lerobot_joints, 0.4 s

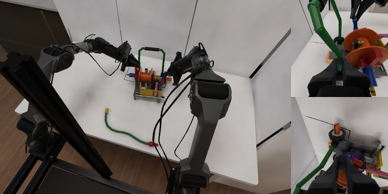R joints 10 116 -88 33 48 69, 456 -138 144, 26 46 -85, -93 -12 -36, 15. L joints -9 136 -103 -70 61 111, 486 38 125, 12 -87 -48, -99 -13 -1, 10. Camera -159 -195 799, 55 16 -82, 29 -96 0
{"right_j1.pos": 9.7, "right_j2.pos": 115.9, "right_j3.pos": -88.4, "right_j4.pos": 32.6, "right_j5.pos": 48.2, "right_j6.pos": 69.3, "right_grip.pos": 15, "left_j1.pos": -9.3, "left_j2.pos": 136.1, "left_j3.pos": -103.3, "left_j4.pos": -70.5, "left_j5.pos": 61.2, "left_j6.pos": 111.4, "left_grip.pos": 10}

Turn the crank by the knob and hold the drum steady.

{"right_j1.pos": 9.2, "right_j2.pos": 123.6, "right_j3.pos": -97.2, "right_j4.pos": 32.2, "right_j5.pos": 50.3, "right_j6.pos": 70.0, "right_grip.pos": 0, "left_j1.pos": -9.5, "left_j2.pos": 136.5, "left_j3.pos": -103.4, "left_j4.pos": -70.3, "left_j5.pos": 61.3, "left_j6.pos": 111.9, "left_grip.pos": 0}
